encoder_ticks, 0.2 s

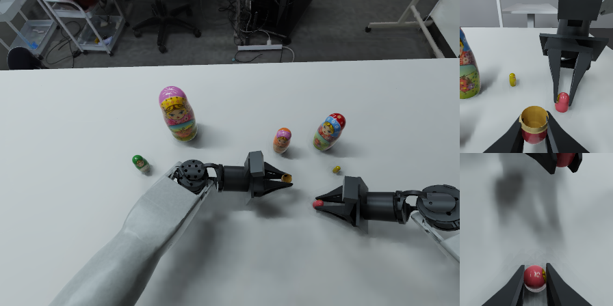R joints 17 -43 14 101 -4 -6 53, 379 -207 22, 20 76 -62, 96 -26 0, 19. L joints 3 14 -32 -82 6 -8 59, 424 -124 64, -1 -99 -14, -100 1 0, 18. Camera 254 -10 559, 44 3 -90, -1 -100 -3
2243,1560,2208,3202,2001,1983,2649,19,2081,2207,1679,1109,2118,1953,2721,18

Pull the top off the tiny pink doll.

2240,1565,2210,3195,2005,1989,2647,31,2081,2207,1679,1109,2118,1953,2721,10
